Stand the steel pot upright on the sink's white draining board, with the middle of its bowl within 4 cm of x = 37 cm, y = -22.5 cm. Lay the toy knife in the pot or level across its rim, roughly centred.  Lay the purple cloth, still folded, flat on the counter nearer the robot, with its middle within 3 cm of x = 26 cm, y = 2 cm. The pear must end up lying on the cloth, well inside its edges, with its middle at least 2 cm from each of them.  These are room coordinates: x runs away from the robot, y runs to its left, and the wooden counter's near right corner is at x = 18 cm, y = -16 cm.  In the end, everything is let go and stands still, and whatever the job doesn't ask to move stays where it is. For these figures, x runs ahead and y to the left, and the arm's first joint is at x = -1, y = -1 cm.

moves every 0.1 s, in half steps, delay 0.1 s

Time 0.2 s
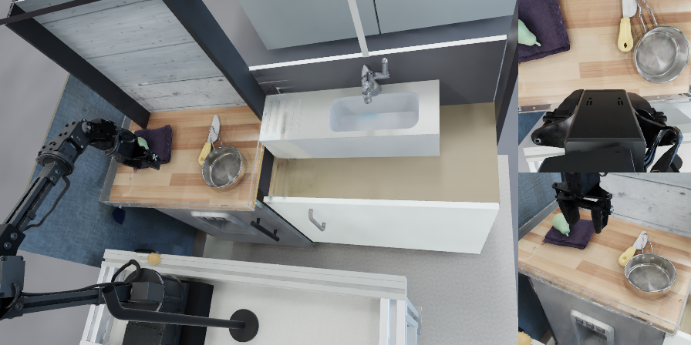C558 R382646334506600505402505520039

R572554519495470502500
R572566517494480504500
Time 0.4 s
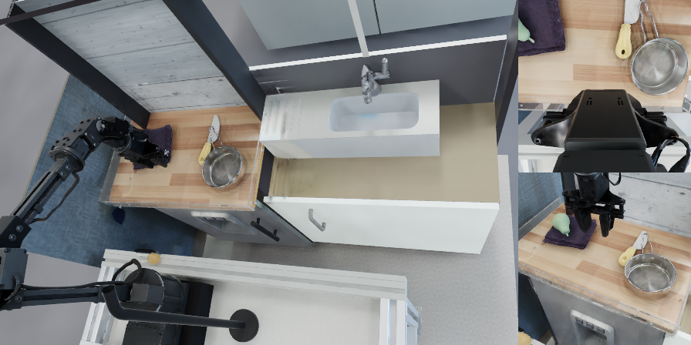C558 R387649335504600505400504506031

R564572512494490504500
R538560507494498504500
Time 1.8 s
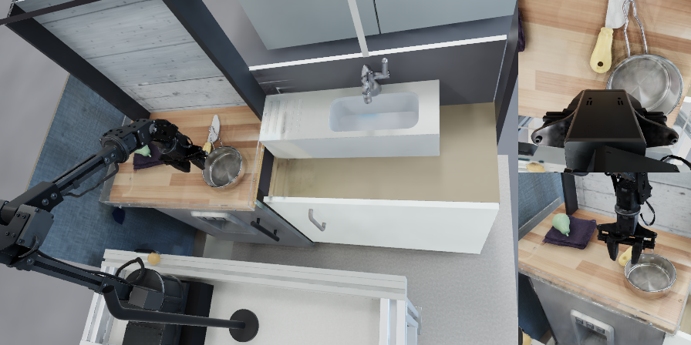C558 R396664338500600500400500498031

R504542495
R500548494
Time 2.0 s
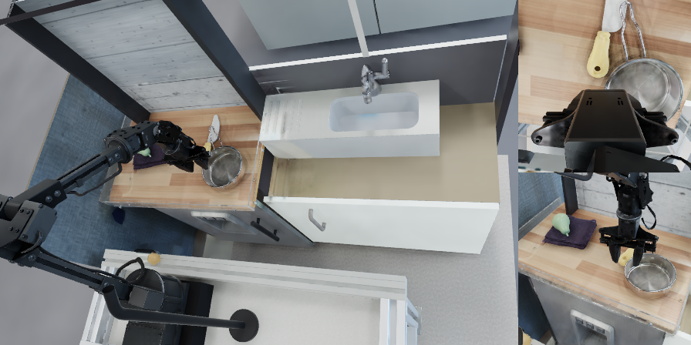C558 R397667338500600501400500498031

R498536493
R498524493
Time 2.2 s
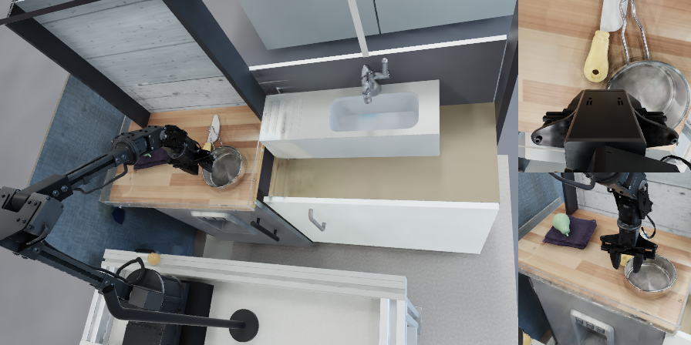C558 R397671338500600501400500499031

R499510497500500500469
R499504496500500500469
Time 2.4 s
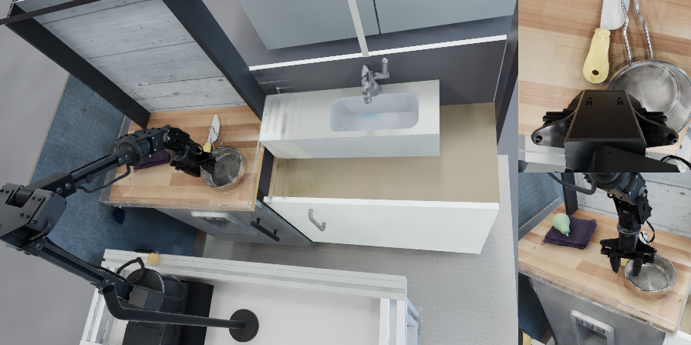C558 R397673338500600500400500499024

R499502496500500500483
R499502497498498499495
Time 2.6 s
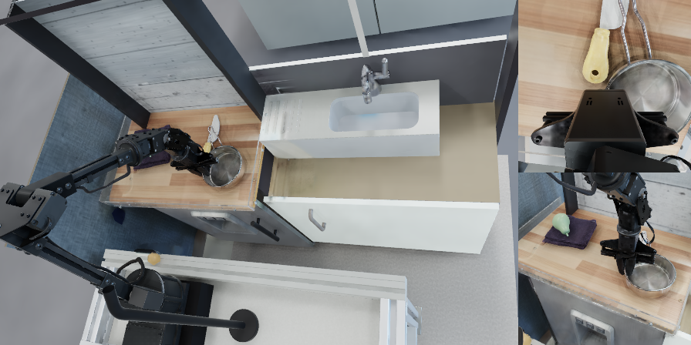C558 R397673338500600501400500499006

R498502495498500499495
R498502495497500501495
R499480496
R499456497
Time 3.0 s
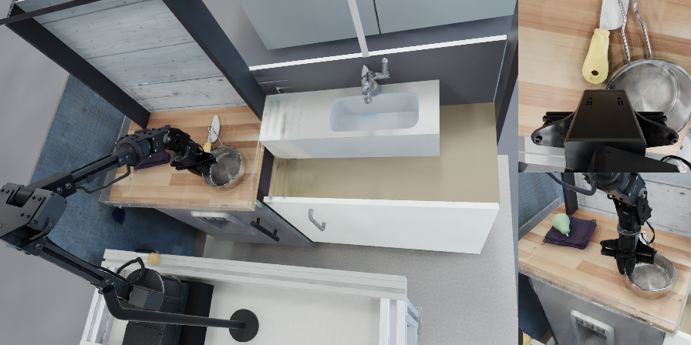C558 R397672338500600501400500499006

R499444497
R499442502
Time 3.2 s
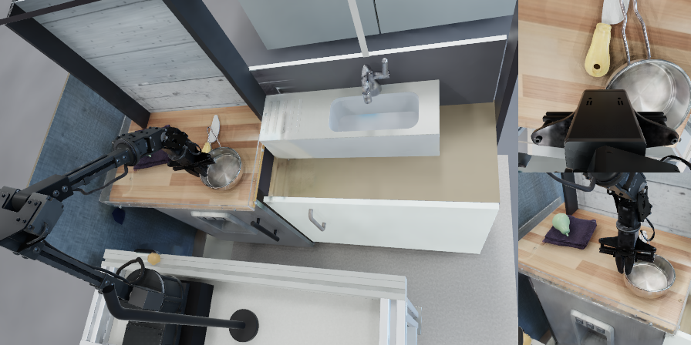C558 R397670336499600498400499499005

R503458510505500498496
R502478507
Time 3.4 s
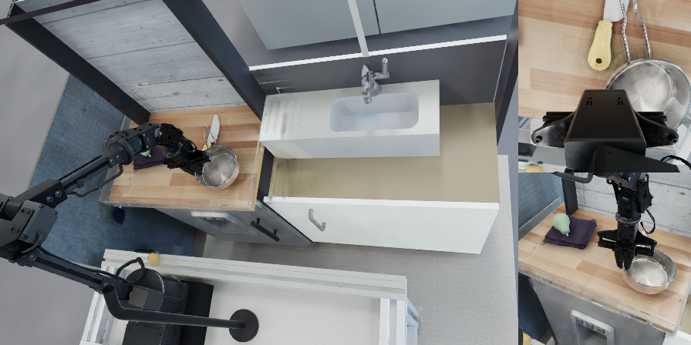C558 R397666336499600498400499499005

R502488505
R502490505
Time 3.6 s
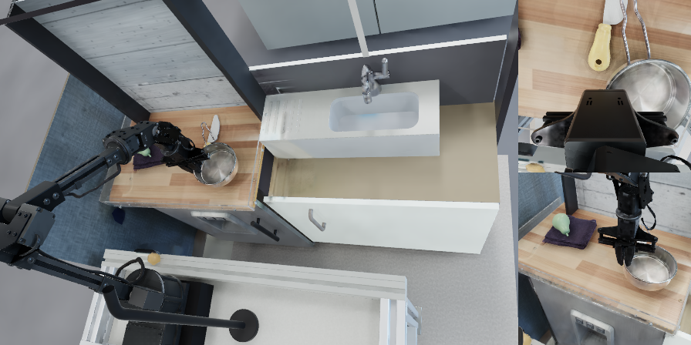C558 R397665336499600498400499499004

R503490503
R501490503
R501492503
R501494503
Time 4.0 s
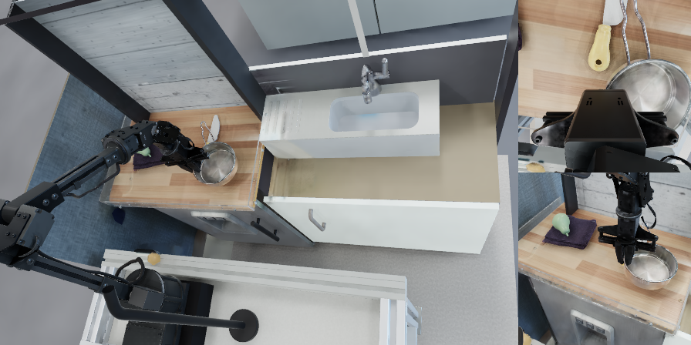C558 R397664337499600499400499499004

R501496503
hold
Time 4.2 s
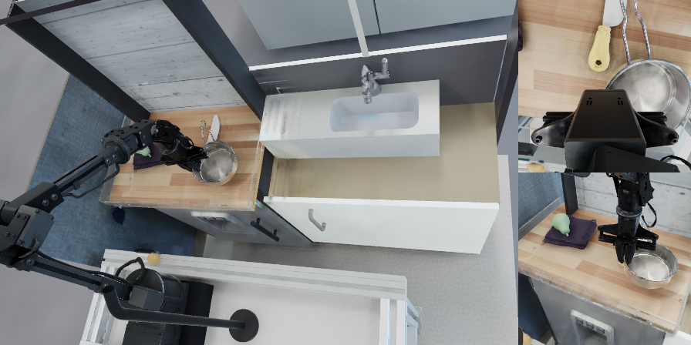C558 R397664337499600499400499499004

hold
hold
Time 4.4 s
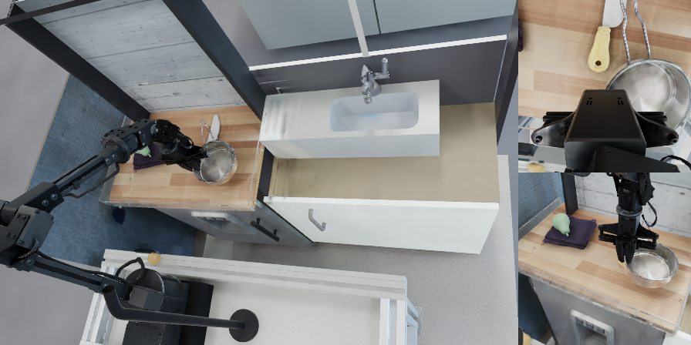C558 R397664337499600499400499499004

hold
R520498498500484500496
R537494496500468500496
R570490493500448500496
